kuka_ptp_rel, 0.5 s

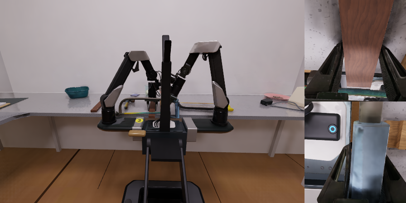R joints 69 103 -40 1 4 -22, 88 -29 80, -2 43 -90, 100 2 -1, 25. L joints -54 122 -63 30 2 -56, 178 74 17, -7 -1 -100, 1 -100 0, 42. Camera -787 40 389, 95 3 -31, 4 -100 0

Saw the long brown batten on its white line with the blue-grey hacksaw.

R: PTP_REL {A1 -9.58, A2 -12.73, A3 13.32, A4 0.49, A5 4.12, A6 -8.55}
R: GRIP(0.0)
L: PTP_REL {A1 0.00, A2 0.00, A3 0.00, A4 0.00, A5 0.01, A6 -0.06}
L: GRIP(0.0)
